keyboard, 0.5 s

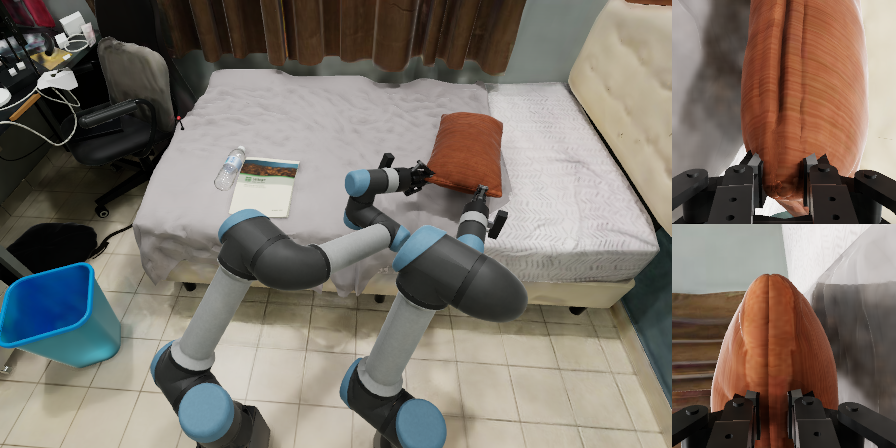R 455 833 847, 37 9 92, -4 100 -8, 13. L 305 830 899, 87 29 39, 26 -96 11, 16. Camera 1475, 0 76 65, 100 0 0

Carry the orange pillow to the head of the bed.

R> d30 r1 s4 x13 L> d30 s4 x16
